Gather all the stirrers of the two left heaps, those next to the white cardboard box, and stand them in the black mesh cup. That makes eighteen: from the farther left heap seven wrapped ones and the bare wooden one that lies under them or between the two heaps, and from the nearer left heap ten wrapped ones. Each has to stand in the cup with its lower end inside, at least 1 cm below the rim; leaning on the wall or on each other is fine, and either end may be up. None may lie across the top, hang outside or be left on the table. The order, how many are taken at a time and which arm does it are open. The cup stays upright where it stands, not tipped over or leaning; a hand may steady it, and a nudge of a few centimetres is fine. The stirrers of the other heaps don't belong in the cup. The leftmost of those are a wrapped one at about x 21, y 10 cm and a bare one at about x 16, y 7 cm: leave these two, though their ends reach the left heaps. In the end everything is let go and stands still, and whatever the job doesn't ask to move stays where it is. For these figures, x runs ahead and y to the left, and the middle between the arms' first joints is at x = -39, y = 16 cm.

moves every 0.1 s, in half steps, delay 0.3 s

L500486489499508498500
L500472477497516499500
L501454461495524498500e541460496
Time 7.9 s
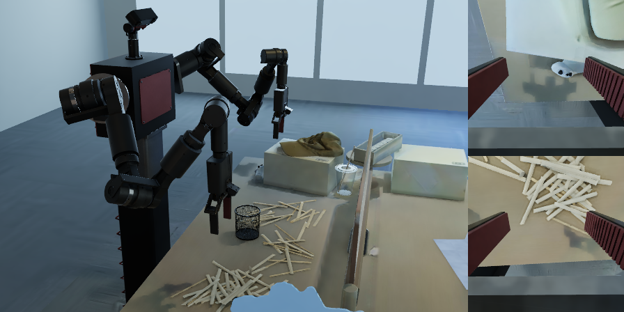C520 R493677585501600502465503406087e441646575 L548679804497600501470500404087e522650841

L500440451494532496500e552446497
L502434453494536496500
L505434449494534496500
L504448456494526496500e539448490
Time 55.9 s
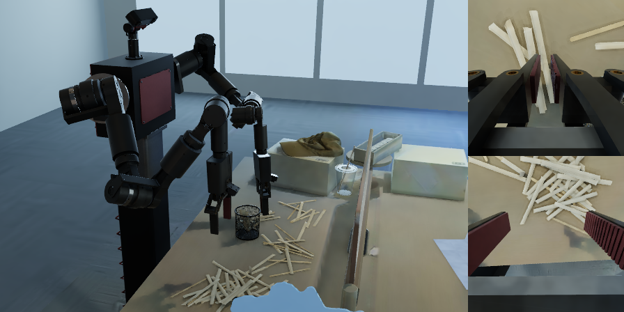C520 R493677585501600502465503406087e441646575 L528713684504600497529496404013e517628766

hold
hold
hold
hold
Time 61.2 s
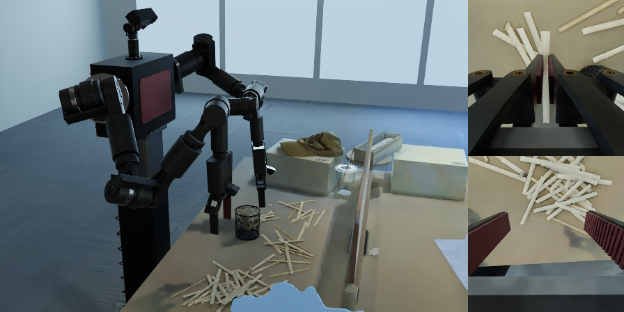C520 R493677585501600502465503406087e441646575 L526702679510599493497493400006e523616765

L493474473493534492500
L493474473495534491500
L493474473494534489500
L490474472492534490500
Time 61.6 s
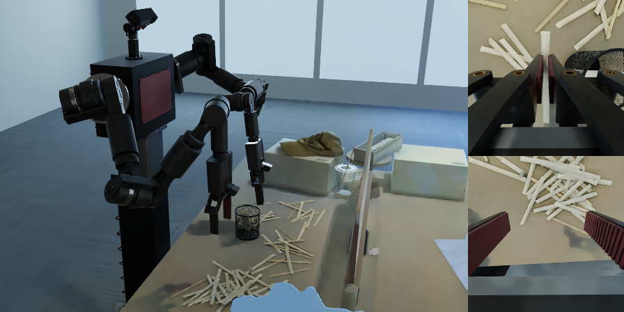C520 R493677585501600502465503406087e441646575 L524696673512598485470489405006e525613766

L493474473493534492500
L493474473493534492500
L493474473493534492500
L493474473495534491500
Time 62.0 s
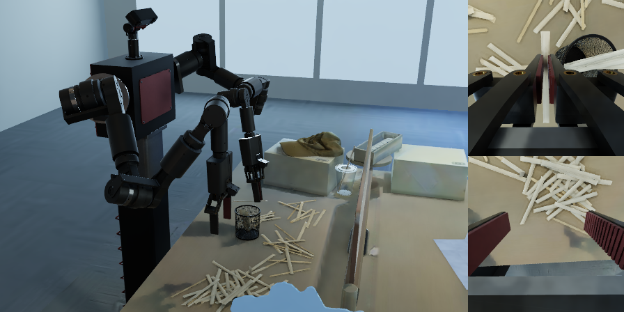C520 R493677585501600502465503406087e441646575 L522691667514596477445488417006e526611766

L493474473493532492500
L492474471493532492500
L493474473493534492500
L491472474493534492500
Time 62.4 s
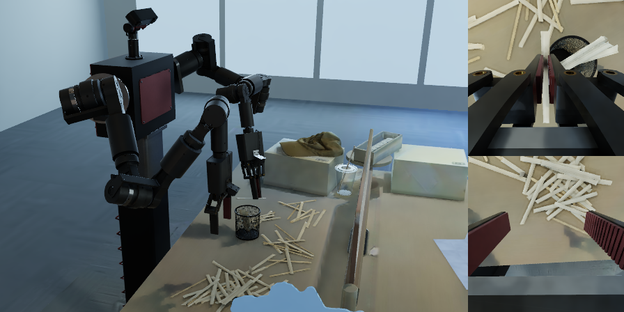C520 R493677585501600502465503406087e441646575 L520686661513594469424489436006e528609767

L493474473493532492500
L492474471493532492500
L490474472495534491500
L493474473495534491500
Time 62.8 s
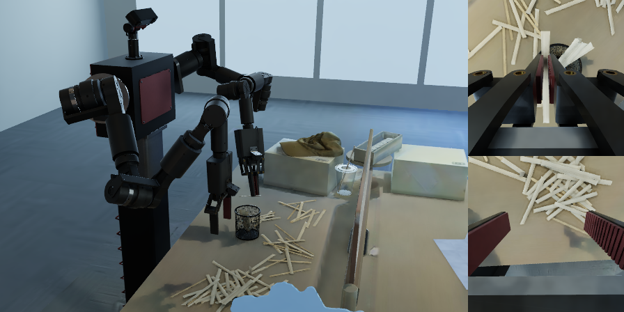C520 R493677585501600502465503406087e441646575 L518681656510592461409492459006e529607768

L493472473493532492500
L490472472493532492500
L490472472485524495500
L492472471478516497500
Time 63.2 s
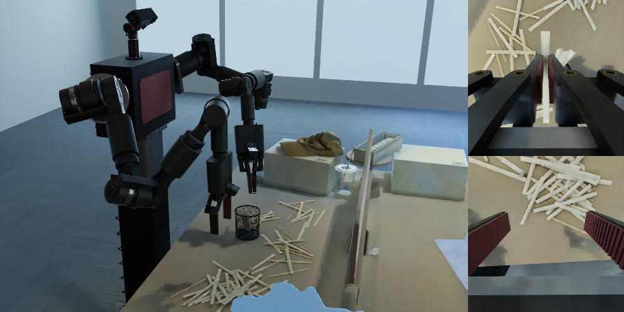C520 R493677585501600502465503406087e441646575 L516676650505589455401498485006e530605769

L493474475471508497500
L493474475466502499500
L492476477464502500500
L495478479466500499500
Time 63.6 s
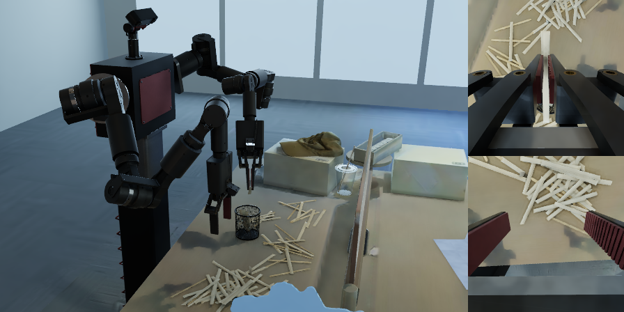C520 R493677585501600502465503406087e441646575 L514670644501583444400500498006e532607772

L497490491480500498500
hold
hold
hold
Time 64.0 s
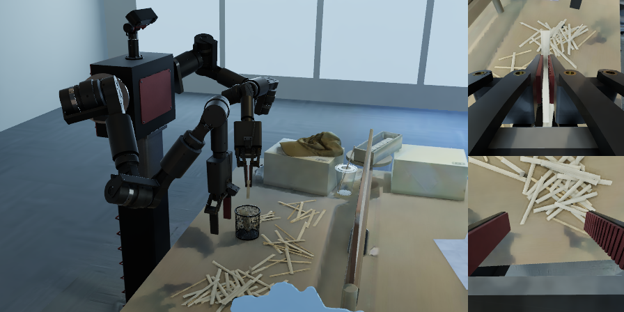C520 R493677585501600502465503406087e441646575 L512665639501567425400500499006e535616782

hold
L501510504496500501500
L501522508494500500500
L501520508
L501522508496500499500
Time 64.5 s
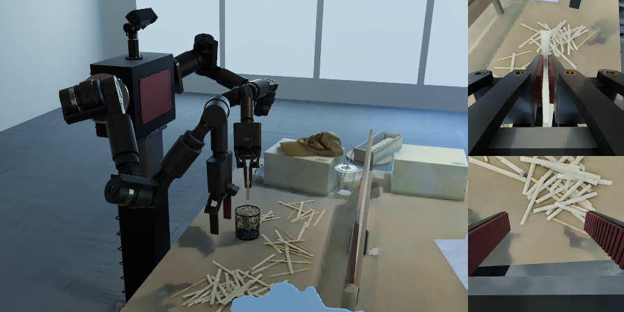C520 R493677585501600502465503406087e441646575 L512664639501565424400500499006e535619785

L501524508492500501500
L499522509494500500500
L499524509494500500500
L499526509494500500500
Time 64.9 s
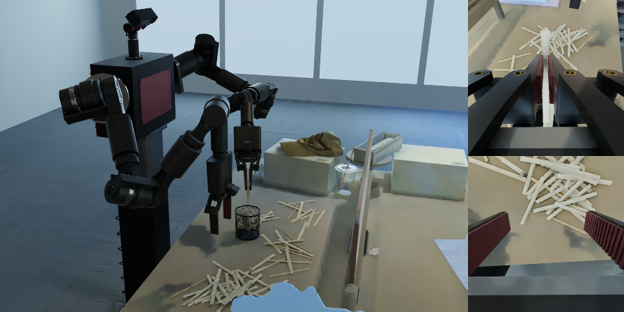C520 R493677585501600502465503406087e441646575 L513669640501561421400500499006e535624789

L501524510496500499500
L500524511494500500500
L500526511492500501500
L499524509494500500500
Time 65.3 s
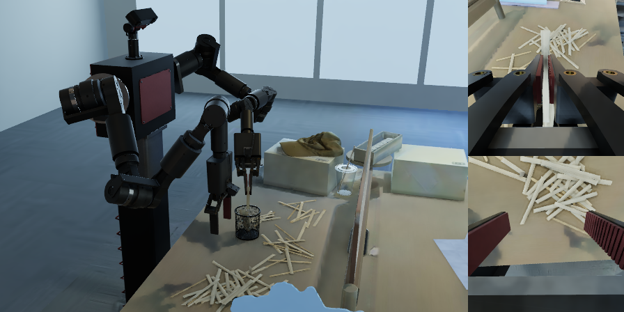C520 R493677585501600502465503406087e441646575 L513674642501558419400501499006e534630794

L501524508496500499500
L499526509496500499500
L501522508496500501500
L499524509
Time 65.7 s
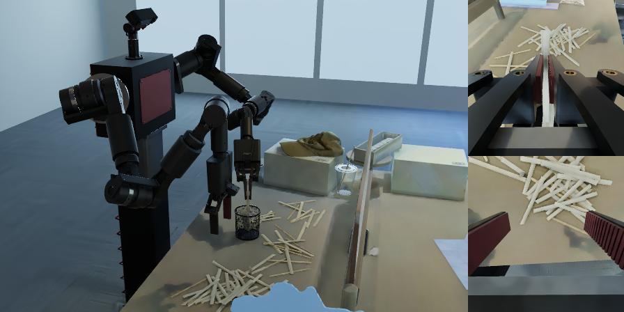C520 R493677585501600502465503406087e441646575 L512678644501554416400501499006e532635798

L500526511
L501522508
L501522508
L500526511
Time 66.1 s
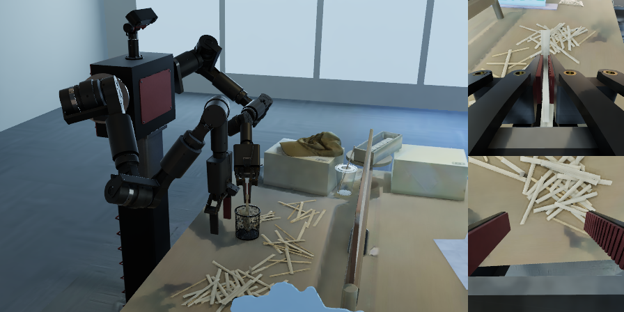C520 R493677585501600502465503406087e441646575 L512683646501552415400500499006e530639802

L499520509
L499510503500500500515
L500502500500500500515
L500500500500500500512
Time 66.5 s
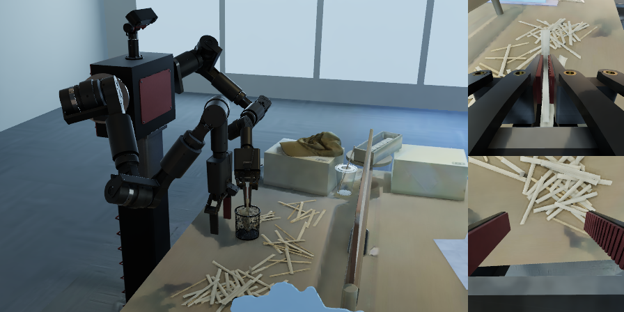C520 R493677585501600502465503406087e441646575 L512687647501552415400500499006e529641804

hold
hold
hold
hold
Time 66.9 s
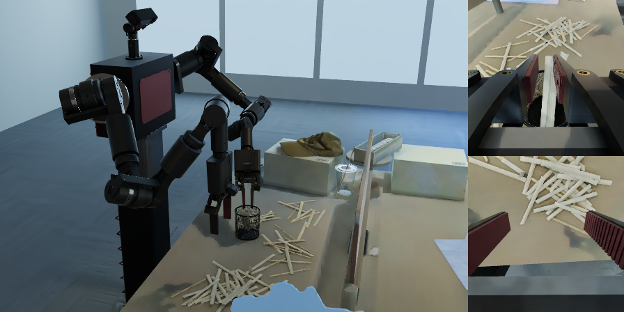C520 R493677585501600502465503406087e441646575 L513688647501552415400500499018e529641804

L500484506505508496500
L498468513510516492500
L504450518514522491500
L506444523518526490500
L510446528517526488514
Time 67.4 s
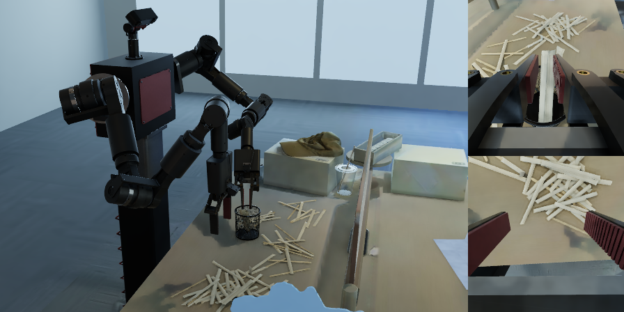C520 R493677585501600502465503406087e441646575 L512686649497556417400502505018e533633803

L511450532517524488514
L511452537518524490510
L508452540518524490500
L508454540518522491500
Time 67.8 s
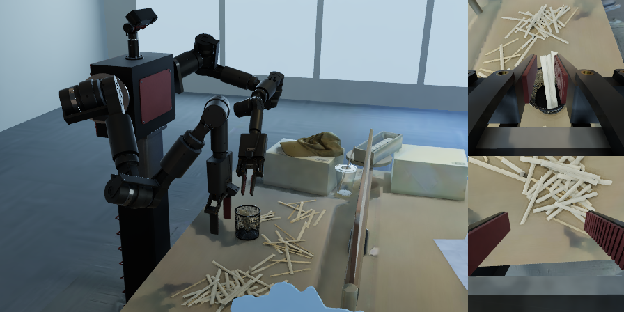C520 R493677585501600502465503406087e441646575 L512676655486567427404509526030e544609800

L506456540516524490500
L506460534514520493500
L504468528513516493500
L501482515507510495500
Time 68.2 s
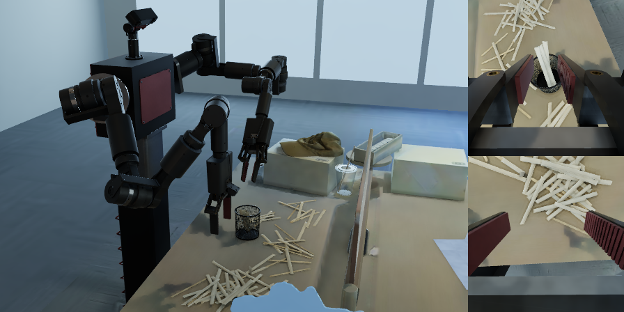C520 R493677585501600502465503406087e441646575 L513668665479577440412513547031e546594798

L501494502
hold
hold
hold
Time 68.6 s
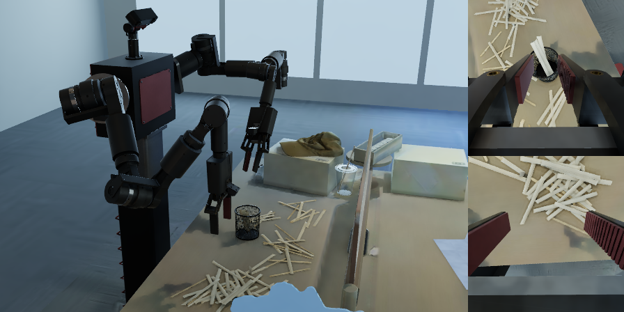C520 R493677585501600502465503406087e441646575 L515664668478581446417513554031e546590797

L501510502e499504498
L505536502507508495500e494510483
L509570507513516489500e486516460
L509602514519520487500e480524448
L508620523523526486500e472530438
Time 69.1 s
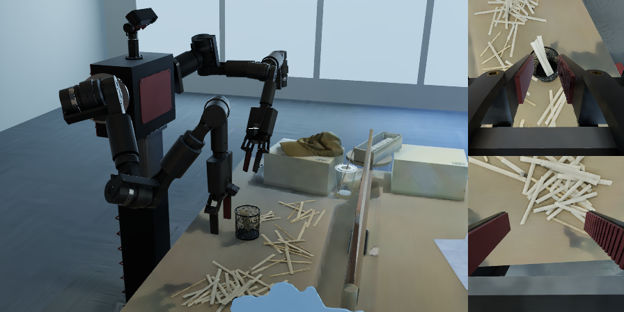C520 R493677585501600502465503406087e441646575 L515666668478582448419514556031e545591794

L506626530526532484500e465534430
L503624537527534486500e460536427
L497614539526534489500e458536434
L493598541522532490500e456534441
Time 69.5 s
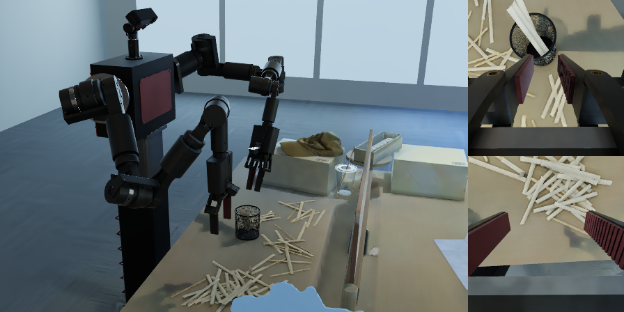C520 R493677585501600502465503406087e441646575 L518690673480592466434513574031e540596784

L492578537518528491500e460528453
L494556530515522495500e468522463
L495532517509512497500e479514476
L496512506e490506491
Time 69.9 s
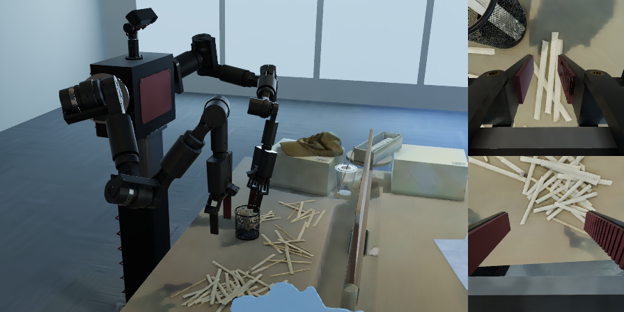C520 R493677585501600502465503406087e441646575 L518710681481597487455504589031e533602772

hold
hold
hold
hold
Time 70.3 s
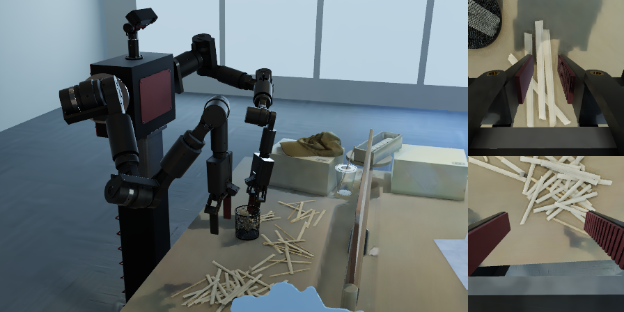C520 R493677585501600502465503406087e441646575 L517714684482598492460501592031e529605768

L501502502
L498504501
L498504501501498502500
L498504501
L496504501
L496504501
L500504500
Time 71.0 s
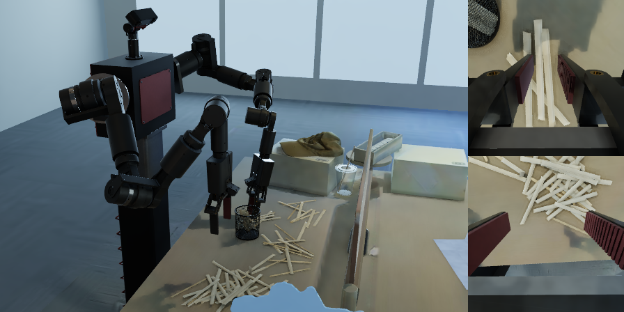C520 R493677585501600502465503406087e441646575 L517715684482598492459500591031e529605768

L500504500
L500504500
L500506500
L500506500
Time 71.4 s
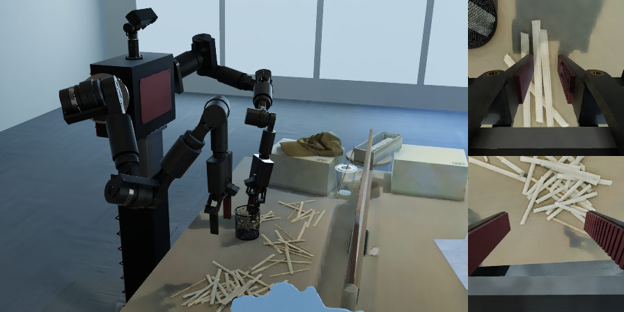C520 R493677585501600502465503406087e441646575 L516716684481598492459500591031e529606768

L500506500
L500504500
L500504500
L500506500
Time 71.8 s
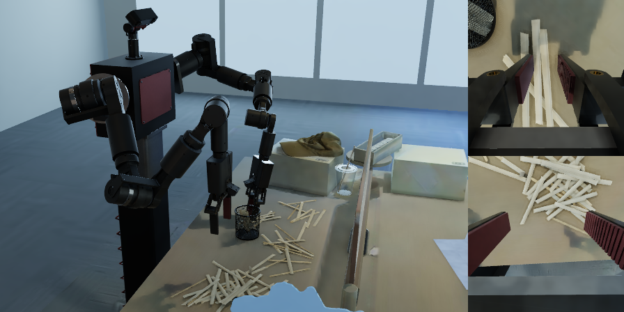C520 R493677585501600502465503406087e441646575 L516717684481598492459500591031e529606768

L500500500
L500500500
L500500500
hold
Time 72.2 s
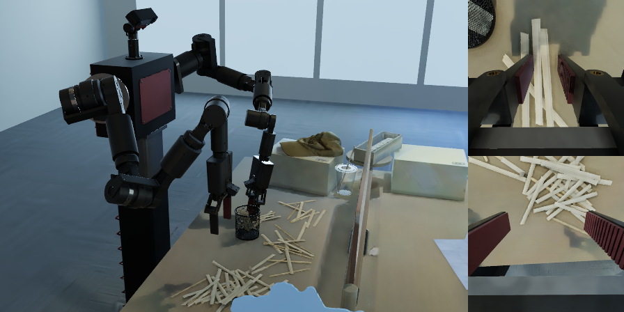C520 R493677585501600502465503406087e441646575 L516717684481598492459500591031e529606768

L499500503
L498502505
L499502504
L499502503
L499504503
L499506503
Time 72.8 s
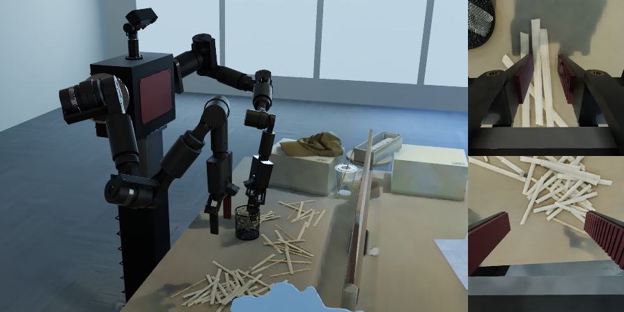C520 R493677585501600502465503406087e441646575 L516717684482598492460500591031e529606768

L501506502
L500500500
hold
L500500500
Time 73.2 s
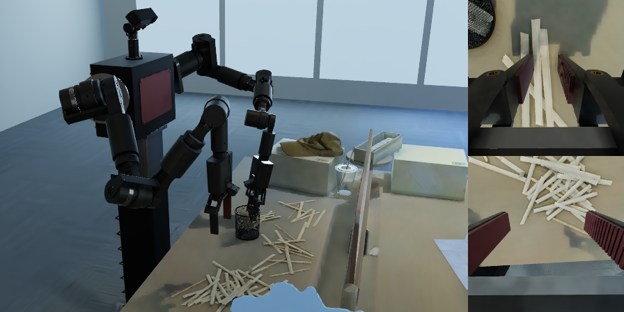C520 R493677585501600502465503406087e441646575 L516717684482598491459500591031e529606769

L501498502
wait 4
L500498500
L500496500
L499498503
L499498503
L499498503
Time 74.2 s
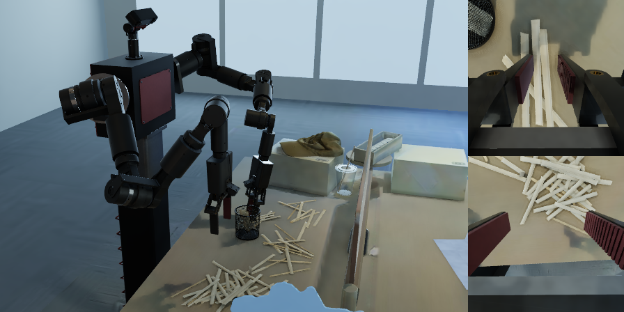C520 R493677585501600502465503406087e441646575 L516717684482598492460500591031e529606768

hold
hold
hold
hold
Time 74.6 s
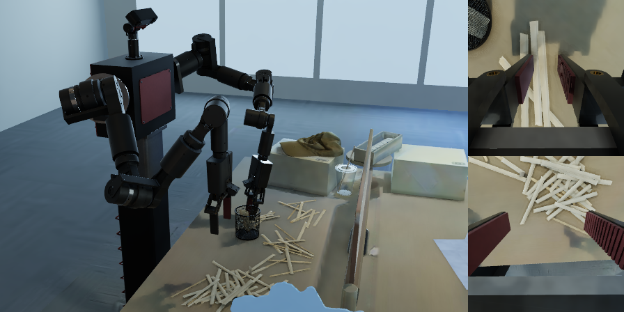C520 R493677585501600502465503406087e441646575 L515717685481598492460500591031e530606769

L502502499
L502504499
L500504500
L501506502
L498506501
L500500500
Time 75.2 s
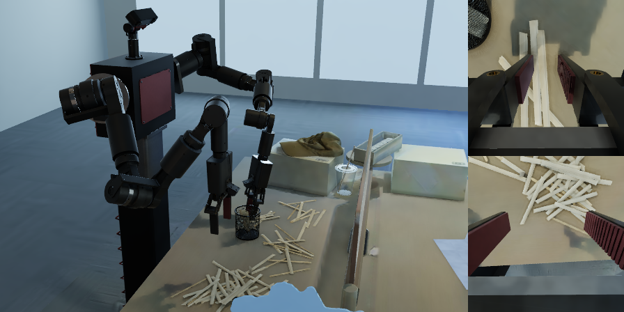C520 R493677585501600502465503406087e441646575 L515717685481598492459500591031e530606769

L500500500
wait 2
L499502503
L498500505
L498500507
L498502507
L498502505
L498502505
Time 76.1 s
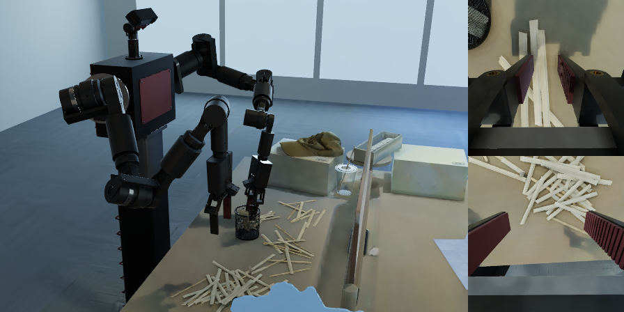C520 R493677585501600502465503406087e441646575 L515717685482598492460500591031e530606770

L498502507
L498502507
L500502506
L499502504
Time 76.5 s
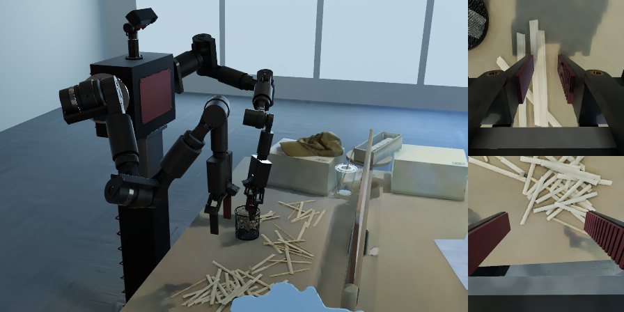C520 R493677585501600502465503406087e441646575 L515717686482598491460500591031e531606771

L498502505
L498502505
L501498502
L502494499
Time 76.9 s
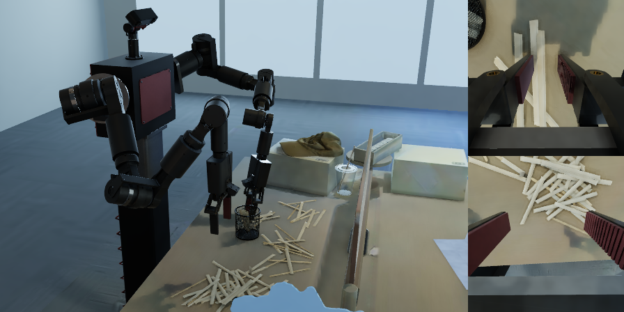C520 R493677585501600502465503406087e441646575 L514717687482598491460500591031e532606771

hold
hold
hold
hold
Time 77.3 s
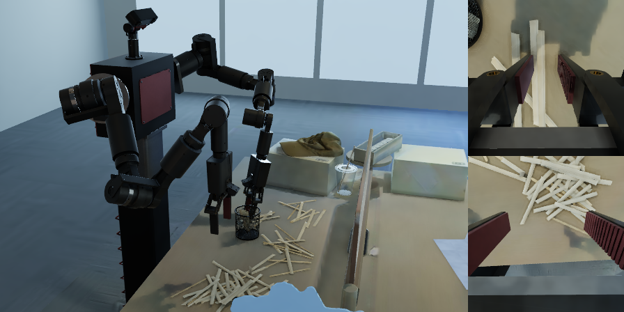C520 R493677585501600502465503406087e441646575 L514717688481598492460500591031e532606771

hold
L501500497
L502500495
L501500496
L501500496
L502498495
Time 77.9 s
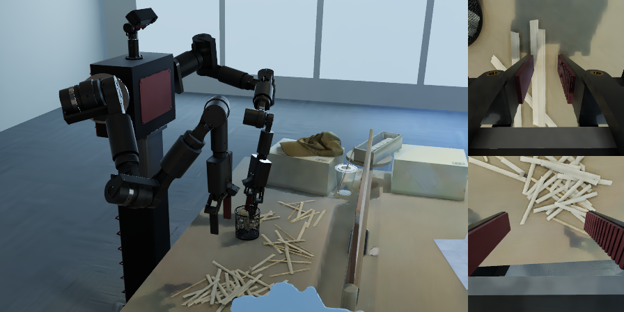C520 R493677585501600502465503406087e441646575 L515717688481598492459499591031e532606771

L502500495
L501504496
L501504497
L499504498
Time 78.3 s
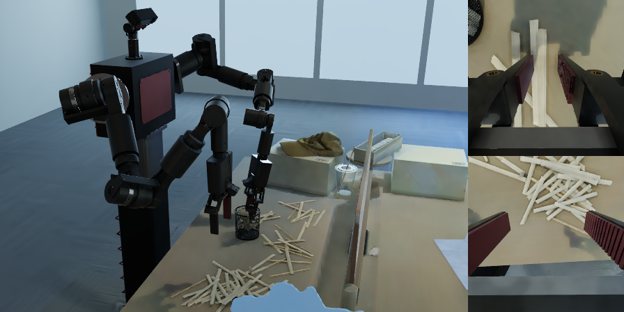C520 R493677585501600502465503406087e441646575 L515717687481598493459499591031e531606771

L499504498
L500504500
L500500500
L500500500
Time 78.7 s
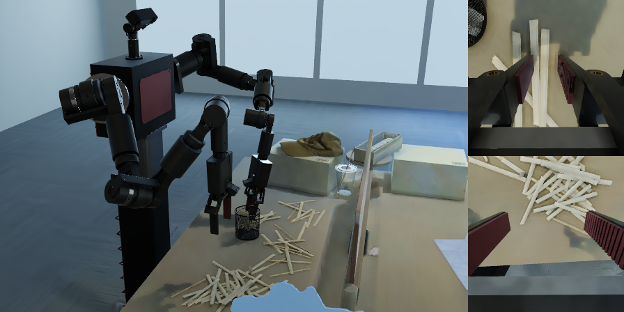C520 R493677585501600502465503406087e441646575 L515717686481598492459499591031e531606770

L500500500
L500498500
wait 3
L500490500
L500482500
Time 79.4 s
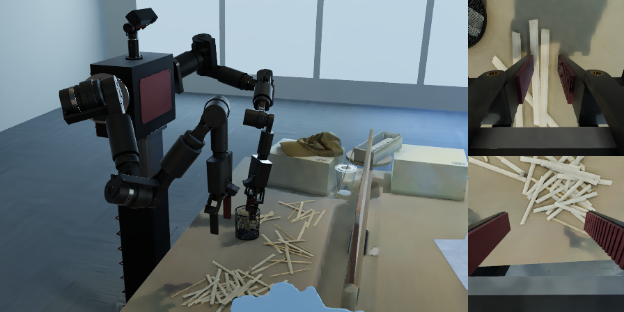C520 R493677585501600502465503406087e441646575 L515717686482598492460500591031e531606770

L503488497
L502496495
L502500495
L503500497
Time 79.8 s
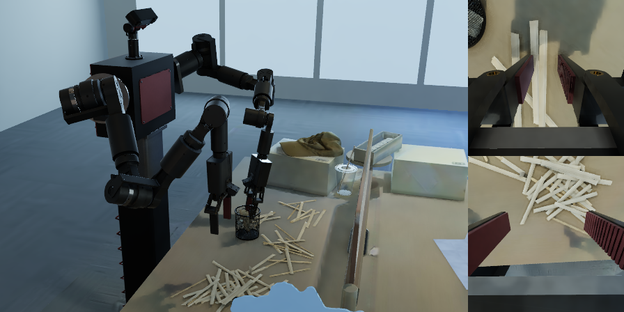C520 R493677585501600502465503406087e441646575 L515716687481598492459499591031e531606770

L502498495
hold
hold
hold
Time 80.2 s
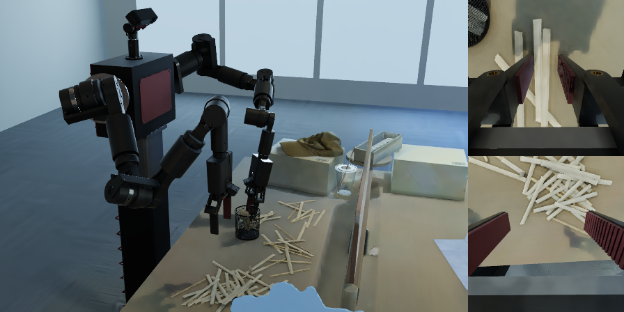C520 R493677585501600502465503406087e441646575 L516716686481598492459499591031e531605770

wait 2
L500502500
L501504502
L501506502
L500506500
L500506500
L500506500
L500504500
L498506501
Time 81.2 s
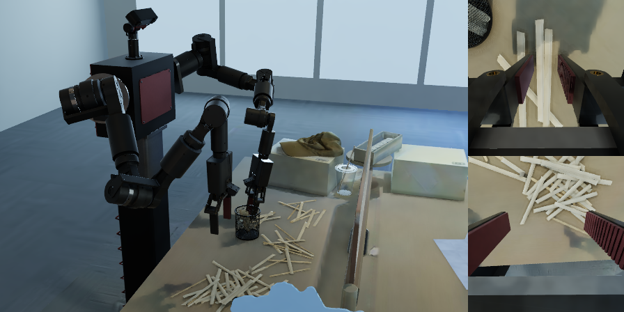C520 R493677585501600502465503406087e441646575 L516716685481598492459500591031e530606769

L501506502
L501506502
L500506500
L502506499
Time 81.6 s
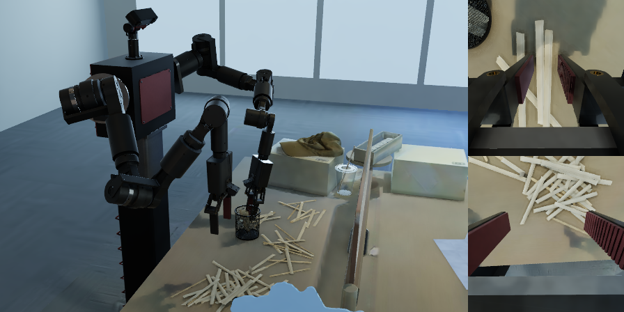C520 R493677585501600502465503406087e441646575 L515717685481598492459500591031e530606769

L502506499
L500506500
L500500500
hold
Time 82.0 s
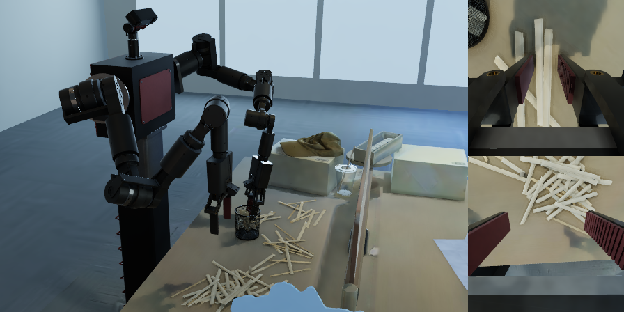C520 R493677585501600502465503406087e441646575 L516718685481598492459499591031e530606769

L500500500
L501498502
hold
L500502500500500500495
L500502500500498500495
L500502500500498500492
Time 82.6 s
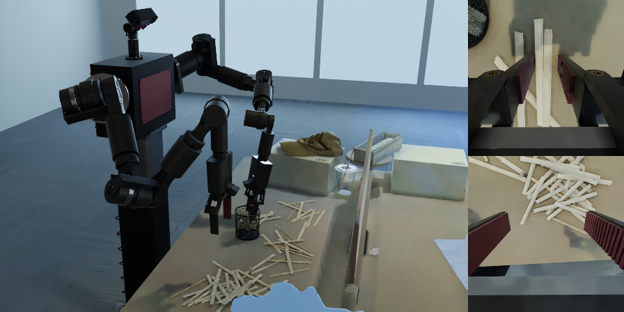C520 R493677585501600502465503406087e441646575 L515718686481598492460500592031e530606769

L502502499500500500492
L500500500500500500492
L499500503500500500492
L501502502500500500493
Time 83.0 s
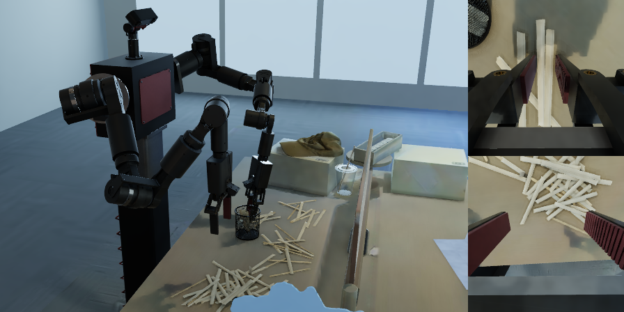C520 R493677585501600502465503406087e441646575 L516718685482598491459500591021e530606769

L498502501500500500494
L500502500500500500495
L500502500500500500495
L500500500500500500495
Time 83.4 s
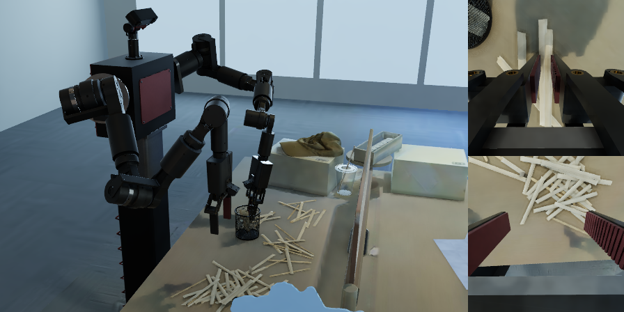C520 R493677585501600502465503406087e441646575 L516718685482598491459501591013e530606769

L501500502500500500506
hold
hold
L500502500
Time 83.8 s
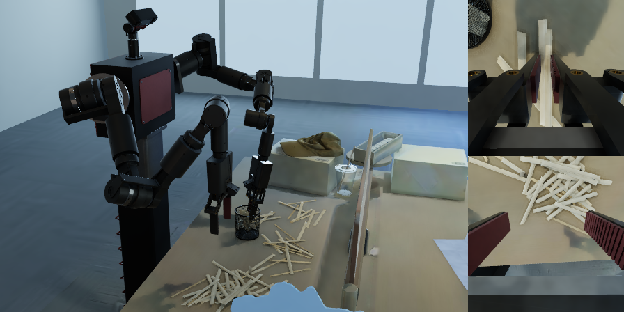C520 R493677585501600502465503406087e441646575 L516718685482598491459501591012e530606770

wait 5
L500482500
L500464500
L501436496
L502416489
L498422469491486505500
